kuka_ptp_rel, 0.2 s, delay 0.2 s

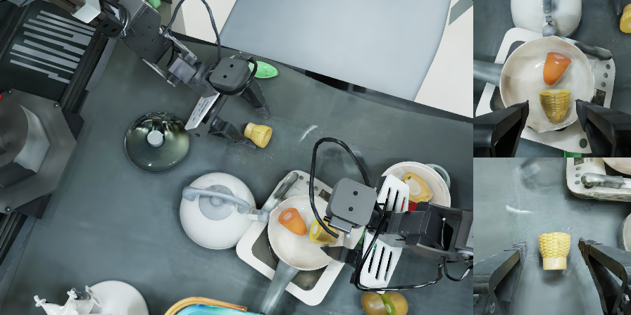R joints 44 19 45 74 -48 -30, -163 -86 35, 16 83 -53, 98 -18 1, 54. L joints -3 -2 41 4 16 -4, -15 70 89, -2 -56 -83, -100 4 0, 48. Camera 143 -33 783, -31 -9 -95, -30 95 1

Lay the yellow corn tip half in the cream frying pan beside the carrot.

R: PTP_REL {A1 3.05, A2 -3.28, A3 1.39, A4 2.03, A5 -3.68, A6 -0.95}
R: GRIP(53.9)
L: PTP_REL {A1 -0.10, A2 -4.99, A3 0.21, A4 -0.26, A5 4.77, A6 0.20}
L: GRIP(49.2)
